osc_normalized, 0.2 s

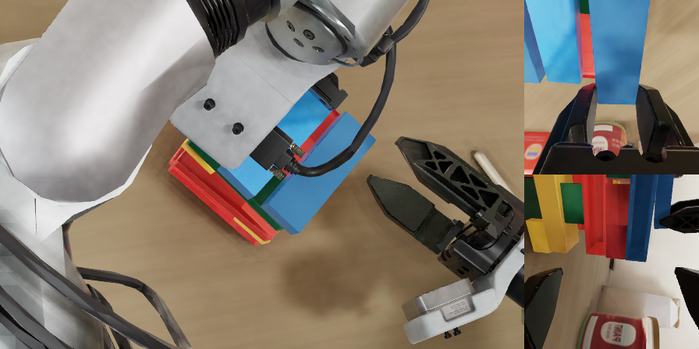R 274 -65 87, 44 87 -22, 11 19 98, 80. L 318 54 128, 15 -7 -99, 44 90 1, 27. Camera 101 194 703, 22 -25 -94, 20 -93 29

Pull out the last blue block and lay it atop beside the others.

[0.000, 0.000, 0.000, 0.000, 0.000, 0.000, -1.00, 0.003, -0.001, -0.001, 0.000, 0.000, 0.000, 0.41]
